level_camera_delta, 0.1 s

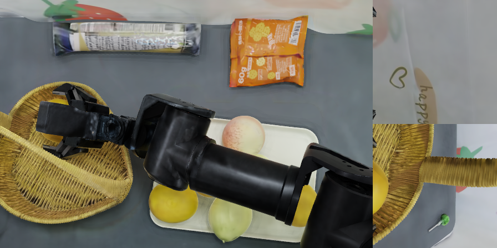R -252 858 142, -79 58 19, 16 -10 98, 95. L -329 638 278, 26 30 92, 96 2 -28, 107. Camera 912, 0 99 16, 100 0 0

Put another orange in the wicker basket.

R514470500500499498499
